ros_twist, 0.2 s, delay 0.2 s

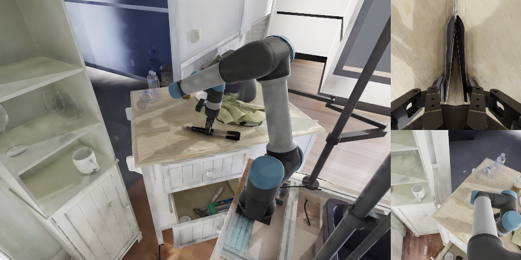R 336 -273 662, 11 2 -99, 16 -99 0, 35. Camera 10 575 1344, 35 -72 -60, -90 -43 0

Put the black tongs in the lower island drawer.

twist: {linear: {x: 0.000, y: 0.000, z: 0.000}, angular: {x: 0.00, y: 0.00, z: 0.00}}
gripper: {position: 0.000}
